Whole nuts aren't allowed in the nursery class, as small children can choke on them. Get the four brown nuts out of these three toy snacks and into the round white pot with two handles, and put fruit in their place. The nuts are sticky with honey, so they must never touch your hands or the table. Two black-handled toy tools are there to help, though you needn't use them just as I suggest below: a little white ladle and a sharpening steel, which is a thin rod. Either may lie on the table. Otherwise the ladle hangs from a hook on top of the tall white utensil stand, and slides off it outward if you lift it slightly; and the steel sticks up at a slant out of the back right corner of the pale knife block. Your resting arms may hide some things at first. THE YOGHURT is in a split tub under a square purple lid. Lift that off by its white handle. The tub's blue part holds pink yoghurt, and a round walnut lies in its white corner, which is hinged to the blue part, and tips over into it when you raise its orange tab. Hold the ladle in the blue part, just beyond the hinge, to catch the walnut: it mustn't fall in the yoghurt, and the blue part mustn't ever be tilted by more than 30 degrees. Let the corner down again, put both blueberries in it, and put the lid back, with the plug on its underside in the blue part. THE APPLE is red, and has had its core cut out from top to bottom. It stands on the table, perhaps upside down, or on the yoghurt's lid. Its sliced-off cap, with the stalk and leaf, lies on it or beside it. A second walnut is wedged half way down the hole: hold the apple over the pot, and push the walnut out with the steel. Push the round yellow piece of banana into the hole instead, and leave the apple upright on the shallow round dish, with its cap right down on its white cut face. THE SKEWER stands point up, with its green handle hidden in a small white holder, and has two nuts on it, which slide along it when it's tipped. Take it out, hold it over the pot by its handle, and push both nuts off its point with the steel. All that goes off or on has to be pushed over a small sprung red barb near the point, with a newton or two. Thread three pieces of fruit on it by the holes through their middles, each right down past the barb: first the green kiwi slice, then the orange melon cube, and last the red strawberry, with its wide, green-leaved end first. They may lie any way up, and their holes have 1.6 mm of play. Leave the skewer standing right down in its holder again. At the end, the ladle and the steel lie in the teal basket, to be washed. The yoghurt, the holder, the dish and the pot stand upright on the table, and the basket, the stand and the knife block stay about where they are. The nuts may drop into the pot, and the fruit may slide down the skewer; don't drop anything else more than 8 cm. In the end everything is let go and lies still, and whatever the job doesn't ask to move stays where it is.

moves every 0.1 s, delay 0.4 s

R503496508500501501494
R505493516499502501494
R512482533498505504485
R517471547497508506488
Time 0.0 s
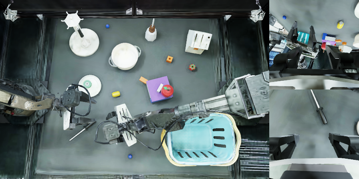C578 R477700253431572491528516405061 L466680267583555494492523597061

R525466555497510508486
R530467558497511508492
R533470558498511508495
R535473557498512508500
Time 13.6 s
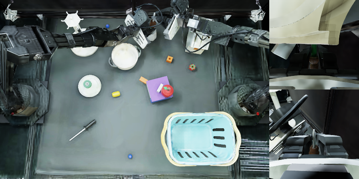C578 R520673362418535546451500413005 L523696362578541547449500586012

R500501500500500500489
R500501499500500500495
hold
hold
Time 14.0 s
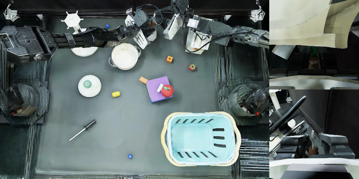C578 R520673362418535546451499413015 L523696362578541546449500586012

hold
R501501499500500500514
R501500499500500500514
R507498495500500500517
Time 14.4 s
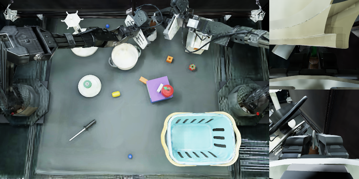C578 R520673362418535546451500413007 L523696362578541547449500586012

R512496493500500500510
R520491489500500500505
R525488487
R522482491502500501500
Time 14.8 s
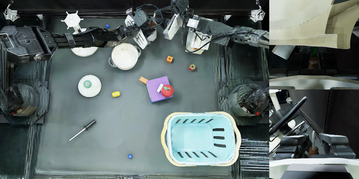C578 R520673361418534546451500413021 L523696362578541546449500586012

R516479495503500502500 L500498501
R506470501505500504506 L500496502
R499461506507501506506 L500491501
R494448509510501508511 L501485500
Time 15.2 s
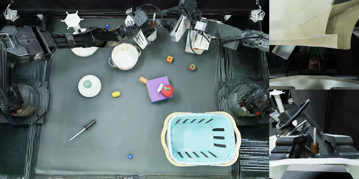C578 R526669358418533546451500413029 L523696362578541546449500586012

R492436511512500510508 L501480500
R493428509513500511506 L501474501
R495426507513500511500 L501470501
R498425504513500511500 L498469500495498499490
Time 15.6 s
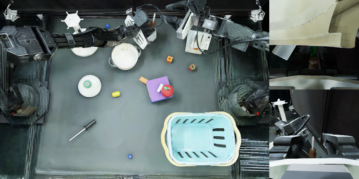C578 R528658358416526548451503413036 L523696361578542546449500586012

R501424503513501511500 L496469499491496498490
R502426501512501510500 L492475496484492497490
R502428499512502510500 L489481495479489497490
R492447506508505506500 L485485490473486497490
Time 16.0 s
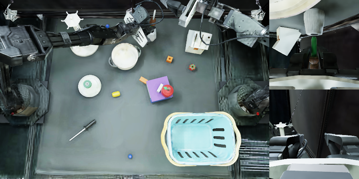C578 R526635360414508550451510414043 L522691361578543546449501586012

R481465512505507501500 L481488487469485498490
R460497510497506493500 L478494483468484499490
R446520509492506488500 L478500480467484499490
R440537498489502483500 L480509474465485499490
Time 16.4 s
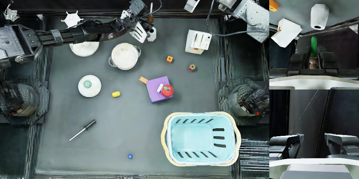C578 R526611361415490552447517417043 L519684359574551543440521578012

R441542487487498483500 L482515470464486498490
R445543476488494483500 L486516466463486497490
R447542470490491482500 L489516464463487496490
R450539462490488483500 L493510463462487494490
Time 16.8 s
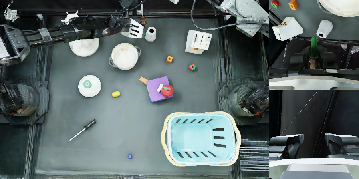C578 R514610364419499559443523421043 L512683351568565534428549549012

R453538457489487485500 L495506462463487493490
R457536451490485486500 L497499464463488492490
R460532447492484486500 L499495465463488492490
R463529443492482487500 L502488469464488490490
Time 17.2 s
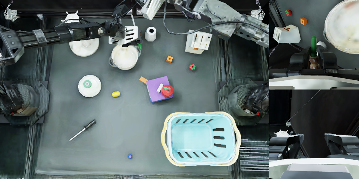C578 R496625356418524552454526415043 L507689338567573514426566510012

R465527439493481488500 L504485472464487489490
R469524437493480490500 L505479479466487487490
R472523435493479491500 L505477483467487487490
R475520432493478492500 L505477491470488487490
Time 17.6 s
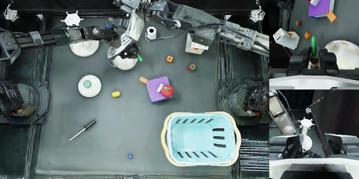C578 R482639339417545534475523406043 L507688325574567493435569469012

R478518431494478492500 L504477495474488488490
R482514429494477493500 L503480499479490489490
R485512427494476494500 L502483502482491490490
R488509426494475496500 L501485504484492491490
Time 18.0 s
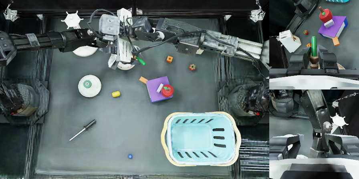C578 R473649318419558509501518402043 L509681318585550482453557433012

R491508425493474497500 L501484506485492491490
R494507427493475498500 L500485506486492491490
R497508429493476499500 L500486508487492492490
R497520444494480500500 L500490507490494494490
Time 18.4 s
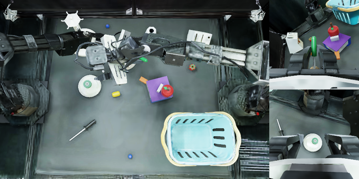C578 R467656294426565484530510405043 L510674317593534483469544416012

R496532457494485501500 L500493506493496495490
R496548475495492501500 L500496504496497497490
R497562488496497500500 L500498502498499498490
R501567495498500499500
